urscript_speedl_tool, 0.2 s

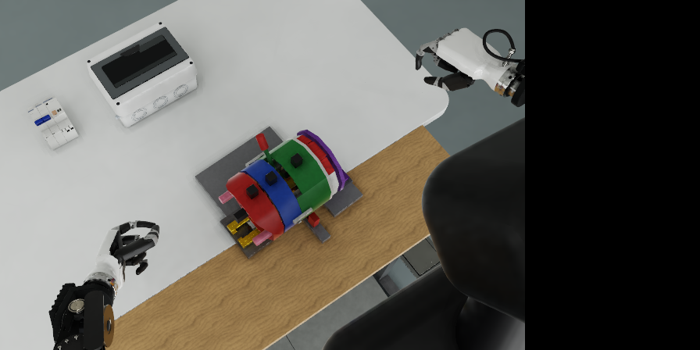R 297 951 650, -74 64 -20, -61 -52 59, 19, tips -110 117 151, -123 162 166, -106 114 121, -122 112 104, -143 110 95. L -190 1026 378, 67 -1 74, -58 61 54, 4, tips 48 122 185, 51 163 195, 52 125 145, 71 130 131, 93 133 126. Camera 1173, 0 91 42, 100 0 0

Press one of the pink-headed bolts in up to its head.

speedl(in_tool([-0.034, 0.047, -0.145, 0.07, -0.49, -0.25]), a=5) # right
rq_move(185) # right
set_thumb([0.000, 0.000, 0.000]) # right
set_index([0.000, 0.000, 0.000]) # right
set_middle([0.000, 0.000, 0.000]) # right
set_ring([0.000, 0.000, 0.000]) # right
set_little([0.000, 0.000, 0.000]) # right
speedl(in_tool([0.098, 0.046, 0.146, 0.22, -0.62, -0.77]), a=5) # left
rq_move(249) # left
set_thumb([0.000, 0.000, 0.000]) # left
set_index([0.000, 0.000, 0.000]) # left
set_middle([0.000, 0.000, 0.000]) # left
set_ring([0.000, 0.000, 0.000]) # left
set_little([0.000, 0.000, 0.000]) # left
